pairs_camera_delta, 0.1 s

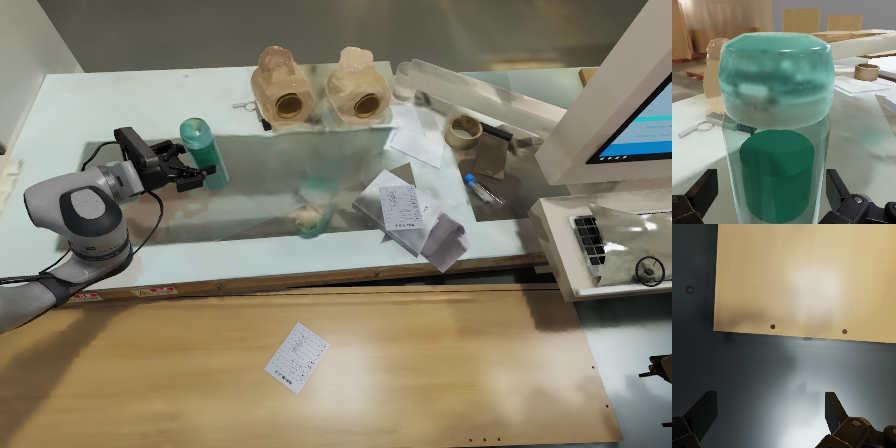R 655 362 751, -13 51 85, -9 -86 50, 88. L -315 -162 876, 70 -38 60, 67 65 -36, 88. Camera 893, 3 -51 -86

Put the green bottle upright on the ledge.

R: position x=+0 y=+0 z=+0 grip=+1 | L: position x=-27 y=+13 z=-39 rotation rx=+0.1 ry=+0.7 rz=+0.0
